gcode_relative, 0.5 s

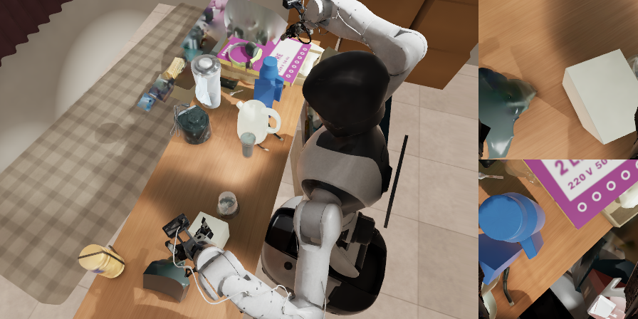R 370 -474 388, 48 -35 -80, -59 -81 1, 119. L 355 449 278, 73 -30 -61, -38 -93 0, 120. Camera 89 596 1165, 23 -45 -86, -89 -45 0

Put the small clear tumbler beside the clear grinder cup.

T1 G91 G1 X0.0 Y0.0 Z0.0 A0.0 B0.0 C0.0 S119.0
T2 G91 G1 X33.1 Y-55.1 Z24.7 A2.9 B-1.3 C-6.7 S120.2
